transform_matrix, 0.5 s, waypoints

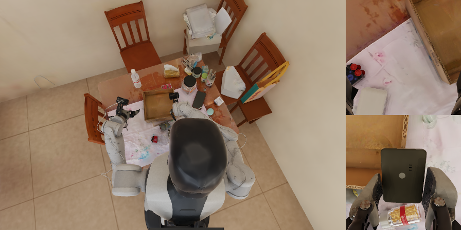R 472 14 114, 33 8 -94, 23 -97 0, 50. L 455 344 192, 77 -21 -60, -26 -96 0, 120. Camera 35 58 1255, 33 -1 -94, 1 -100 1
right matrix: 0.915 0.230 0.333 0.472 0.216 -0.973 0.080 0.014 0.342 -0.002 -0.940 0.114; gripper: 0.050
left matrix: 0.578 -0.263 0.773 0.455 -0.159 -0.965 -0.209 0.344 0.800 -0.002 -0.600 0.192; gripper: 0.120

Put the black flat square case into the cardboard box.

right matrix: 0.922 0.191 0.338 0.486 0.182 -0.982 0.057 0.088 0.343 0.009 -0.939 0.101; gripper: 0.009
